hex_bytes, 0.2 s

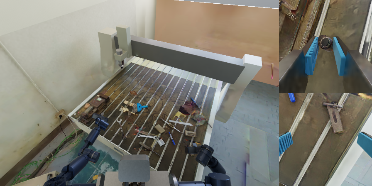R 398 1113 386, 0 96 29, 100 0 -2, 92. L -460 1207 805, -19 73 65, 89 41 -20, 20. Camera 1257, -2 72 69, 100 3 0

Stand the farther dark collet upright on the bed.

8008008008008008000107E680E8117F77FB7F8FFF
